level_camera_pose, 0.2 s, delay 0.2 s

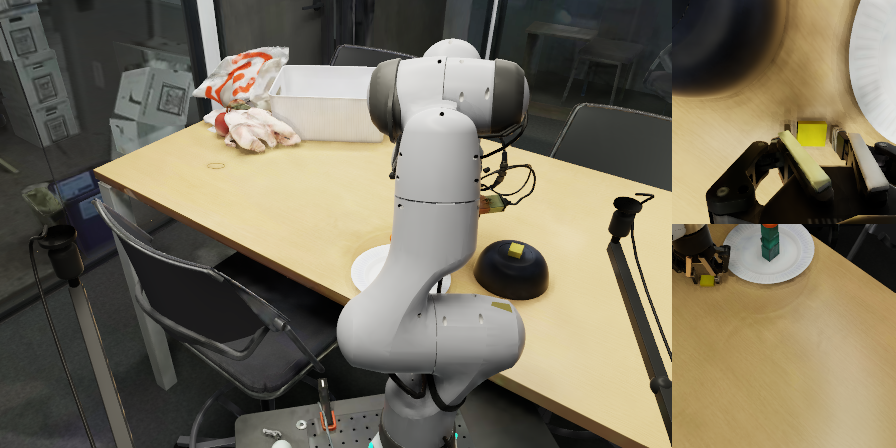R 270 828 1090, 0 100 -1, -99 0 -16, 48. Camera 842, 0 57 82, 100 1 0
R568707522500600499401500484048

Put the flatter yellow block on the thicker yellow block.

R567707523500600499401500484009
